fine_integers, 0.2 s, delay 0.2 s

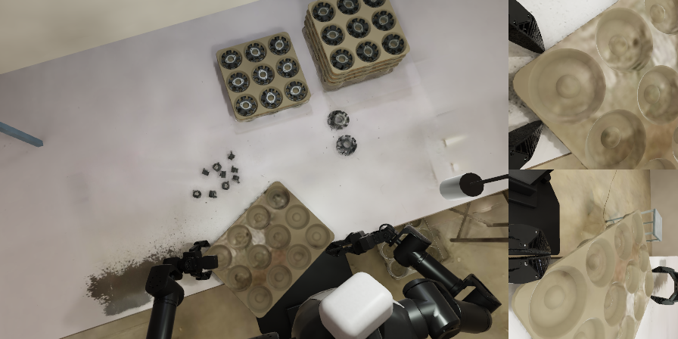R 182 -106 19, -1 84 -55, 100 0 -2, 1. L 303 362 8, -8 -38 -92, -98 22 0, 92. Camera 334 166 1464, 18 -6 -98, -31 -95 0
18207,-10621,1878,-16253,-16124,-8574,111,30273,36164,814,17500,-21941,3617,9240

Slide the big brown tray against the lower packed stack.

20704,-12675,1875,-16561,-16205,-8739,306,28866,34216,700,17689,-21536,3795,9240
